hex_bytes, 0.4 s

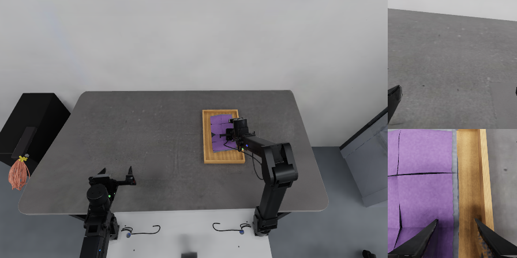R 207 944 590, -2 76 65, 100 -1 4, 33. L -333 868 354, 2 31 95, 99 -10 1, 114. Camera 981, 0 84 55, 100 0 0

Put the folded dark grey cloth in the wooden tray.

9447F75F980280B808B3D800800800800800800011
